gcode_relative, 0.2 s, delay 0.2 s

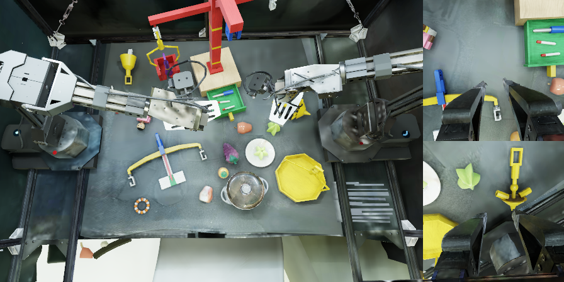R 55 -244 127, 14 -24 -96, 85 -48 24, 33. L 35 55 129, 42 11 -90, 26 -96 0, 21. Camera -257 -3 828, 29 0 -96, -2 -100 0

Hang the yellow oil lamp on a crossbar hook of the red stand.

T1 G91 G1 X15.8 Y-5.5 Z-10.4 A0.3 B3.1 C-1.1 S33.6
T2 G91 G1 X0.0 Y0.0 Z0.0 A0.0 B0.0 C0.0 S19.7
